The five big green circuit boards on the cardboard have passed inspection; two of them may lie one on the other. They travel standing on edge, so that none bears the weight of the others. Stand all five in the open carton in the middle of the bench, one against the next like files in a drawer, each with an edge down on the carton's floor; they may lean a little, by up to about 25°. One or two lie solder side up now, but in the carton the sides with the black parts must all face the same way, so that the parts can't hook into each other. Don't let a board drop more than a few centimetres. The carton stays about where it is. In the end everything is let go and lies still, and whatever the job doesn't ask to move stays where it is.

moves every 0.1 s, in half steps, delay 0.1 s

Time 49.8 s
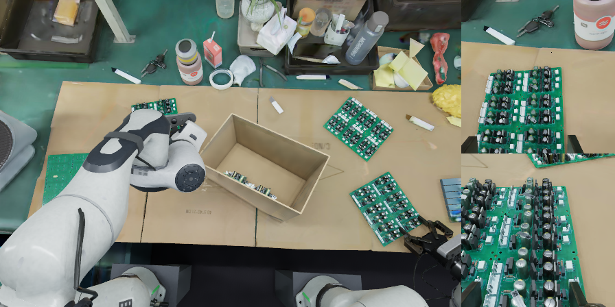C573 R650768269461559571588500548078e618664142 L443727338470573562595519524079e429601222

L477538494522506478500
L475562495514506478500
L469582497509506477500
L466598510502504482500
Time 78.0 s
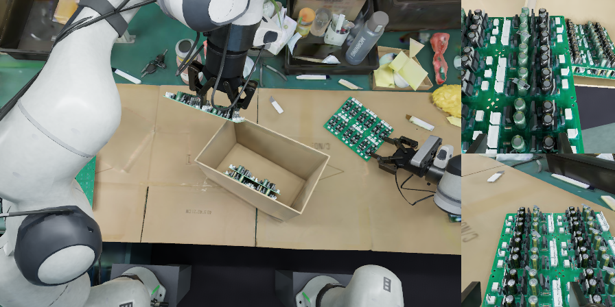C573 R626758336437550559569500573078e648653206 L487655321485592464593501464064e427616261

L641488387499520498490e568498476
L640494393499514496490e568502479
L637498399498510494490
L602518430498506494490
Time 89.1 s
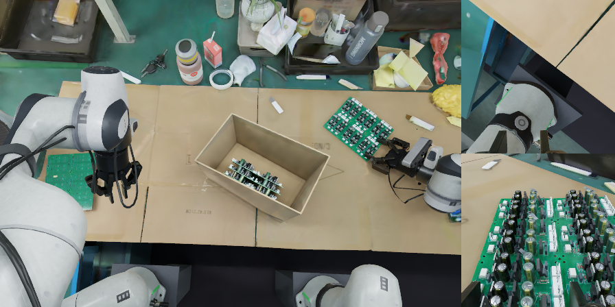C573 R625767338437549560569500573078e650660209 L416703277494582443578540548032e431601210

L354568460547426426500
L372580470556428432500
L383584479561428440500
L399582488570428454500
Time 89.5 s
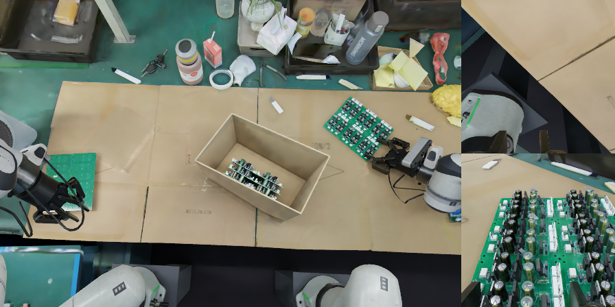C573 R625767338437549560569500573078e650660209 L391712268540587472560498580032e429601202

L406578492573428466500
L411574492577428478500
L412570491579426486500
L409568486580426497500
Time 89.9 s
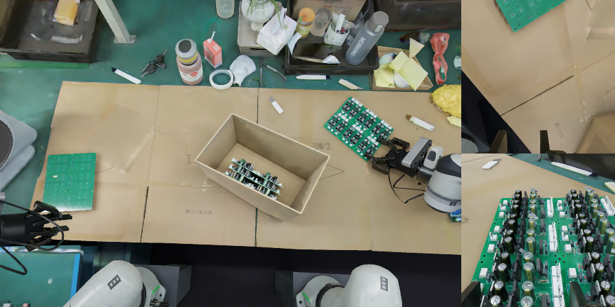C573 R625767338437549560569500573078e650660209 L376724264556579523527456586032e424601200

L403572480579426507500
L396580477572430517500
L393592472563432523500
L401606481539450520500
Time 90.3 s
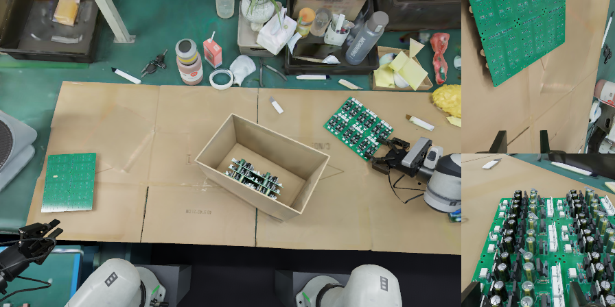C573 R625767338437550560568500573078e650660209 L365732263535559573502422562032e417601200

L410622488518466512500
L434620513502486503500
L447610533
L457592540493502497500
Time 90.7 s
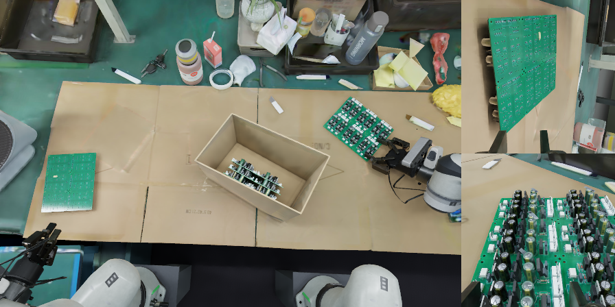C573 R625767338437550560568500573078e650660209 L357745263515548586497413549032e398603212

L465576542494502499500
L468554531
L468536521
L469522511
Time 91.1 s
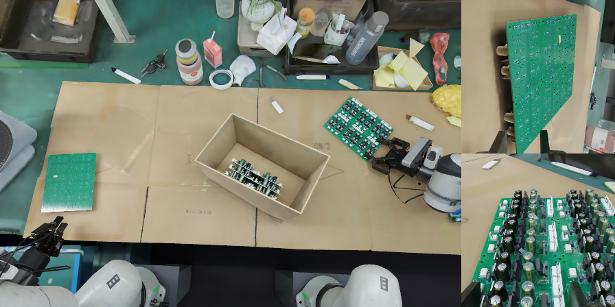C573 R625767338437550560568500573078e650660209 L355754268517550585498414551032e386608225

L469514508
L471512507
L473512506
L473512506
L473512506
L473512506
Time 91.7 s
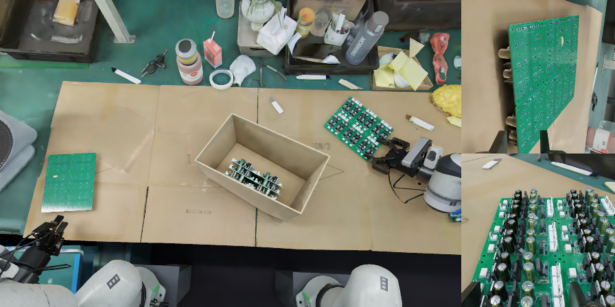C573 R625767338437550560568500573078e650660209 L355755269517550585498414551032e384609227

L479512504
L487514502
L494510502
L498506501
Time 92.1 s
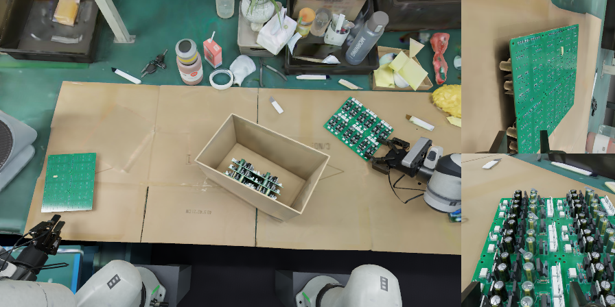C573 R625767338437550560568500573078e650660209 L352756269516550585497414551032e383610229

hold
hold
hold
hold
R500500500498500501460
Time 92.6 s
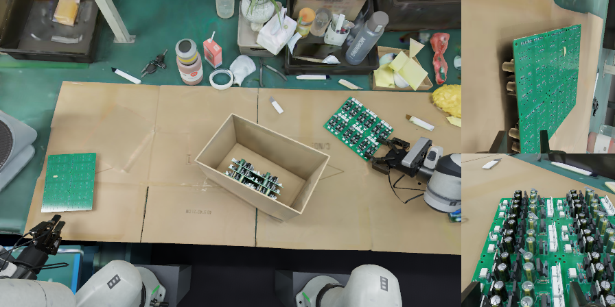C573 R625767338437550560568500573078e650660209 L352757269516550585497414551032e382610229

R500500500498500501460
R497500499498500501460
R495504496499498498460
R495504496499498498460
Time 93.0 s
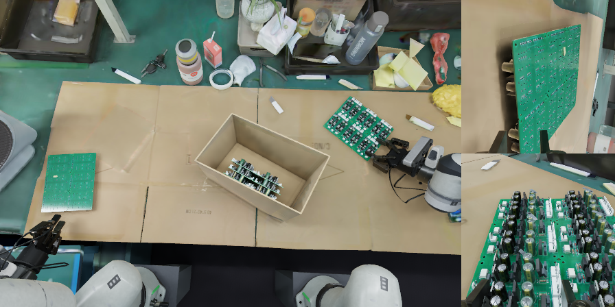C573 R626767339437549560569500573064e650660209 L352757269516550585497414551032e382610230

R495504496499498498460
R495504496
R495504496
R495504496
R495504496
R495498496496498498490
R493490497494498494490
R493472500486498486490
R491452501477500477490
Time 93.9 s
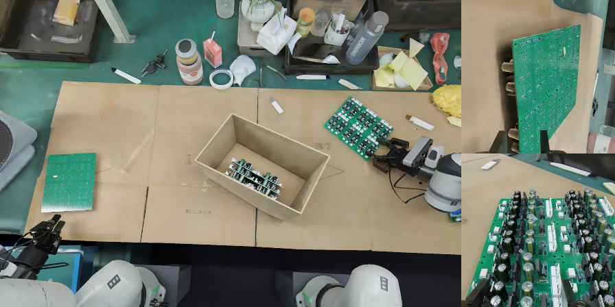C573 R626767339437550559568500573064e650659210 L352757270516550585497414551032e382610230

R486426504468500466490
R481404503460500457490
R473392503452498450490
R468388499450498447490
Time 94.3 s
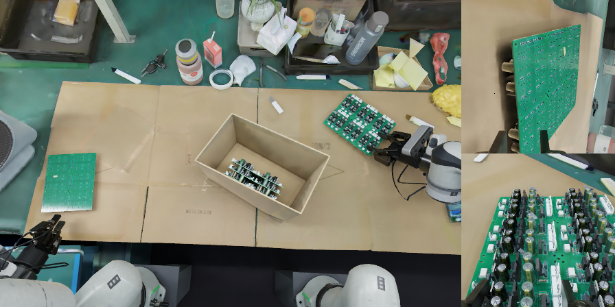C573 R625760342444564553569501572064e643646217 L352757270516550585497414551032e382610230

R465392502449498445490e308308584
R465400502451498444490
R467410505452500445490
R468418509453500447490
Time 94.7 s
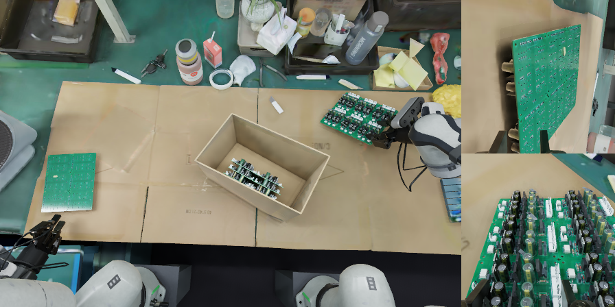C573 R618745347462586535568500573064e622622230 L352757270516550585497414551032e382610230

R466416518452500450490
R464412526455502453490
R465384523458504458490
R464358522462506460490
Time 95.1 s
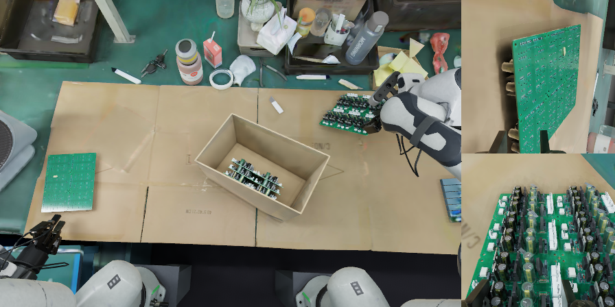C573 R611736350484598515568499574064e603613238 L352757270516550585497414551032e382610230

R463332513465514465490
R457314507468522466490e451488509
R445310493470534469490e459492510
R434312484471542471490
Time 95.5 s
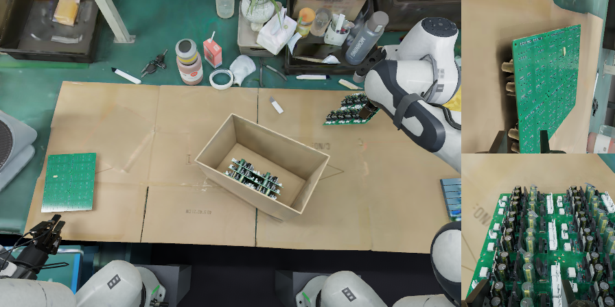C573 R603715351506599492573501569064e593611243 L352757270516550585497414551032e382610230

R423320474473552477490
R415326470473558482490
R407334468476562489490
R402342469478562495490
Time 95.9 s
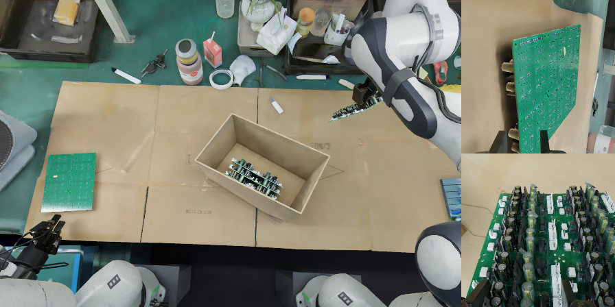C573 R592691345516595474589498546064e587611245 L352757270516550585497414551032e382610230

R391356466482564502490e499532553
R376366462485564510490e501528545
R358378455491564516490
R347384450495564518490
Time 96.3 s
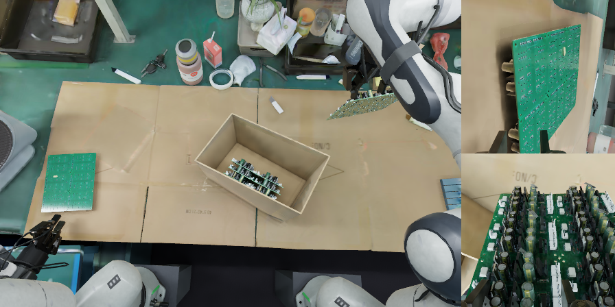C573 R579672339512592462599493514064e585613250 L352757270516550585497414551032e382610230

R337394445498562516490
R330400435499562510490
R326412426500558507490
R323422418501554504490e451448412
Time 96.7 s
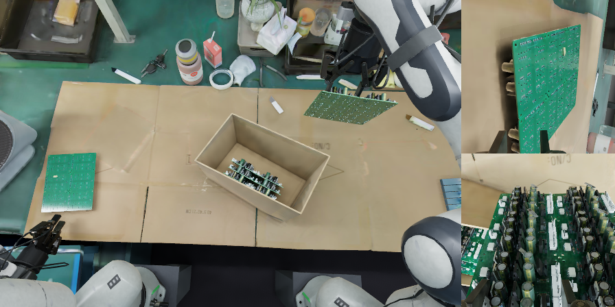C573 R561662335495592460598498483064e583613250 L352757269516550585497414551032e382610230

R321444415501544502490e444448405
R321462415501538502490
R332486417499526503490
R343500422499516503490
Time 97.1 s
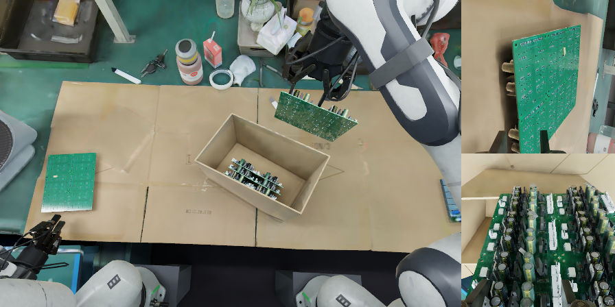C573 R532653325483592463590499456064e577607240 L352757269516550585497414551032e382610230

R383526439499508503490
R417546454501504504490
R450544468499502506490
R470534477500502507490
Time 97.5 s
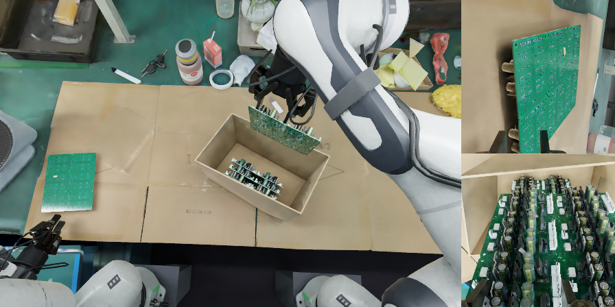C573 R517657319483592465588497452064e570604233 L352757269516550585497414551032e382610230

R480512480498502508490
R482494483499500510490
R482482483501498509490
R477476484502498511490
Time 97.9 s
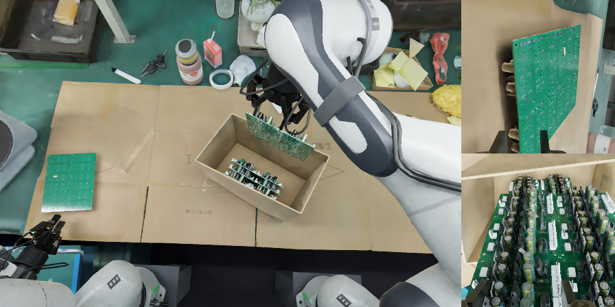C573 R516665318484592464587496450064e569604232 L352757269516550585497414551032e382610230

R477476484502498511490
R477476484502498511490
R479478483501496509490
R479478483501496509490
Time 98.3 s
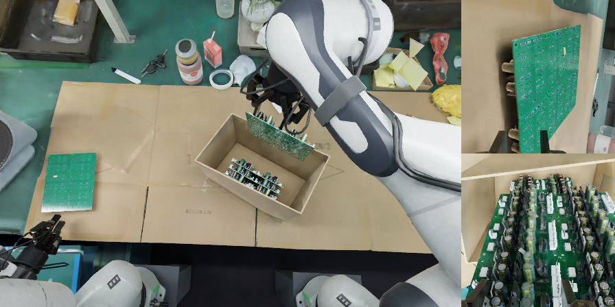C573 R516664318483592464586496450064e569603231 L352757269516550585497414551032e382610230

R482480483503496508490
R483482485502496506490
R483484485502498506490
R484486487500498507490
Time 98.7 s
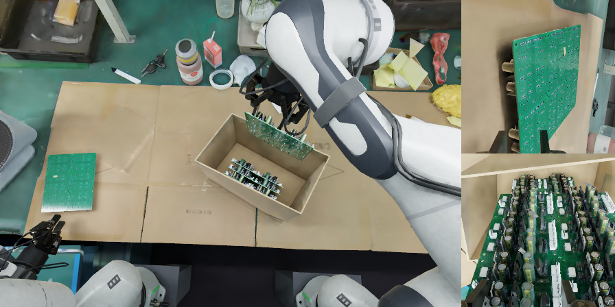C573 R516663317482592465587497450064e569603230 L352757269516550585497414551032e382610230

R484486487500498507490
R484486487500498507490
R484486487500496507490
R482486488500496507490
R482486488500496507490
R482484488500496507490
R482484488500496507490
R482484488500496507490
R482484488500496507490
R482484488500496507490
R485486488500498507490
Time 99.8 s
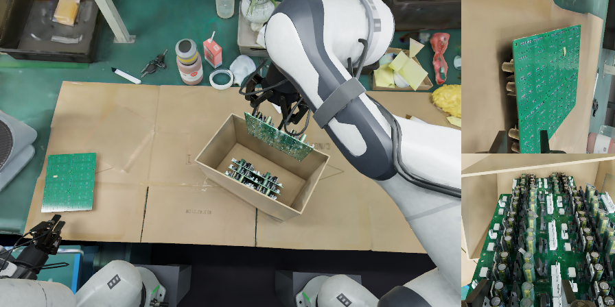C573 R515663317482592464587498450064e568603230 L352757269516550585497414551032e382610230

R492490491
R500494493
R503498493
R503500493
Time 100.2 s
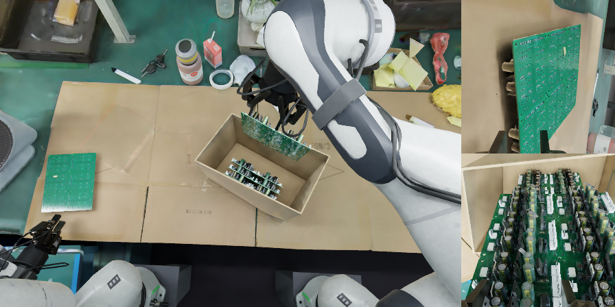C573 R513662316480592465587500451064e567603229 L352757269516550585497414551032e382610230

R501500494
R501500494
R502500496
R502500496
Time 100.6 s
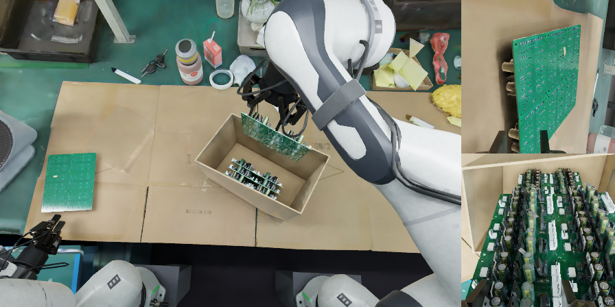C573 R513662316480591465587500451064e567603229 L352757269516550585497414551032e382610230

R502500496
R501508490
R498518487
R498546479501498497490
R496570476
R498564482
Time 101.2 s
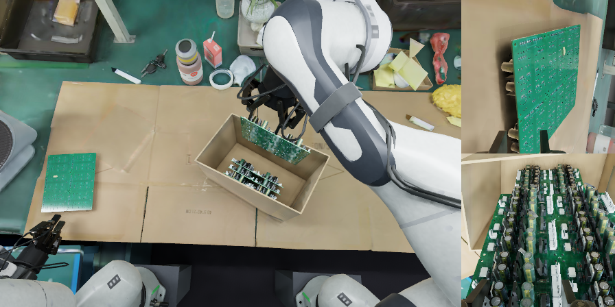C573 R513665314480591463588500452064e566602227 L352757269516550585497414551032e382610229

R499574488
R504580495505500497490
R503578501
R502586503
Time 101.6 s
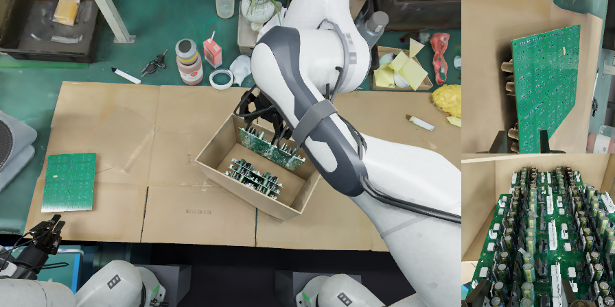C573 R513676312481592464588499452064e563602224 L352757269516550585497414551032e382610229

R501590502
R499584503504500499490e502502506
R497588502
R492590503503496498490
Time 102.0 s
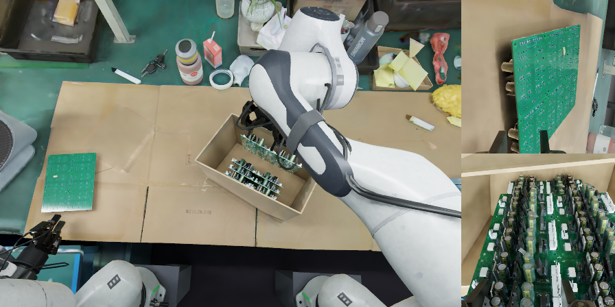C573 R514689312481592466587500451064e562602223 L352757269516550585497414551032e382610229

R491582501
R489588502502494499490
R491594504499492498490
R489594505499492498490e563512566
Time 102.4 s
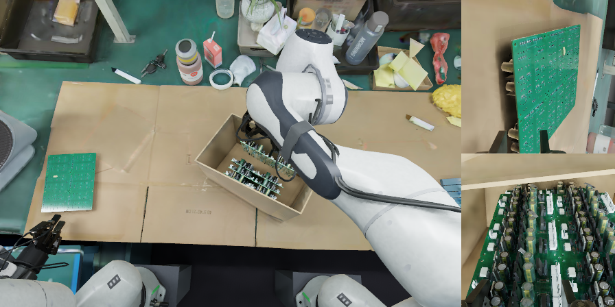C573 R515700312482593468587500450064e563602224 L352757269516550585497414551032e382610229

R482590502498492501490
R476562504497494502490
R476548504
R477540505
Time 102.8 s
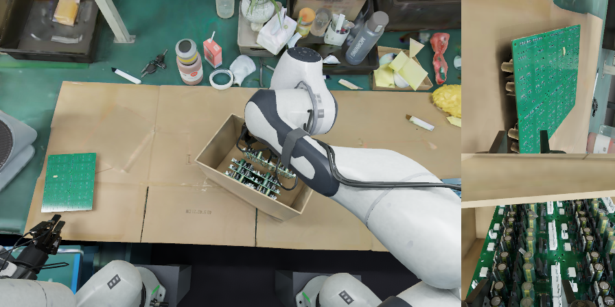C573 R515712311484593468588499453064e566603228 L352757269516550585497414551032e382610229

R478530507
R476532504
R472532502
R471528500
